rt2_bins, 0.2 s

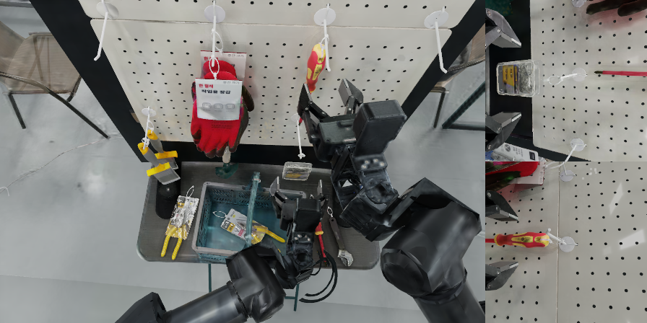R 670 -48 607, 97 25 -5, 25 -97 -2, 60. L 625 -46 330, 98 0 -21, 0 -100 1, 91. Camera 302 54 1060, 44 4 -90, 9 -100 -1

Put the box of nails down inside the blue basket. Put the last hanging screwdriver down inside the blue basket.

0 147 132 127 129 127 128 111 145 130 123 128 128 124 36
